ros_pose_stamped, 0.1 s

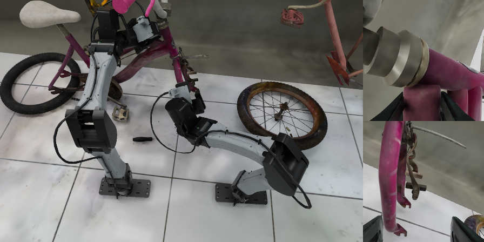R 312 -12 241, 96 -5 -27, 6 -92 39, 63. L 470 123 387, 66 -69 -29, -68 -40 -61, 33. Camera -188 -11 918, 49 3 -87, 6 -100 0
right_pose: {position: {x: 0.3119, y: -0.0116, z: 0.2409}, orientation: {x: 0.783, y: 0.145, z: 0.588, w: 0.142}}
right_gripper: {position: 0.0630}
left_pose: {position: {x: 0.4698, y: 0.1230, z: 0.3867}, orientation: {x: 0.587, y: -0.546, z: 0.596, w: 0.035}}
left_gripper: {position: 0.0331}

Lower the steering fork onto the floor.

right_gripper: {position: 0.0617}
left_pose: {position: {x: 0.4574, y: 0.1230, z: 0.4147}, orientation: {x: 0.577, y: -0.543, z: 0.609, w: 0.029}}
left_gripper: {position: 0.0004}
